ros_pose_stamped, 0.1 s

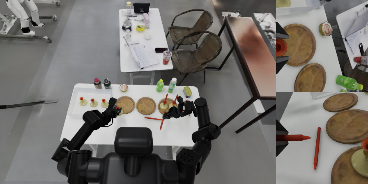R 451 -232 135, -4 67 -74, -21 -73 -65, 11. L 494 139 172, 71 -28 -65, -38 -92 -1, 33. Camera -109 -12 1338, 55 0 -84, 3 -100 2
right_pose: {position: {x: 0.4512, y: -0.2322, z: 0.1352}, orientation: {x: -0.928, y: 0.092, z: 0.059, w: 0.356}}
right_gripper: {position: 0.0114}
left_pose: {position: {x: 0.4942, y: 0.1390, z: 0.1722}, orientation: {x: 0.890, y: -0.178, z: 0.412, w: 0.077}}
left_gripper: {position: 0.0330}

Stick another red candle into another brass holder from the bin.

right_pose: {position: {x: 0.4491, y: -0.2052, z: 0.1550}, orientation: {x: -0.914, y: -0.063, z: 0.015, w: 0.401}}
right_gripper: {position: 0.0000}
left_pose: {position: {x: 0.4853, y: 0.0712, z: 0.1498}, orientation: {x: 0.886, y: -0.196, z: 0.411, w: 0.090}}
left_gripper: {position: 0.0204}
